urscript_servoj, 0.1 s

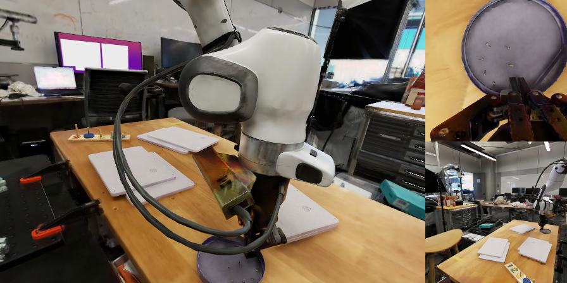R joints -24 32 -19 -125 26 154 -37, 384 -388 27, 1 1 -100, 44 90 1, 2. Camera 107 -541 333, 67 66 -34, 72 -69 8
servoj([-0.4165, 0.5548, -0.3353, -2.1873, 0.4486, 2.6875, -0.6543])
rq_move(249)

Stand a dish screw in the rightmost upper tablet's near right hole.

servoj([-0.3450, 0.4277, -0.4229, -2.1908, 0.3096, 2.5432, -0.6335])
rq_move(255)
